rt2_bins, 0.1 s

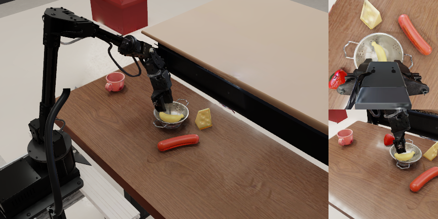R 333 -36 66, 10 -32 -94, -90 -43 5, 38. Camera -237 -615 699, 55 56 -63, 71 -70 0

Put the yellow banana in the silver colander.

0 129 128 139 127 127 128 0
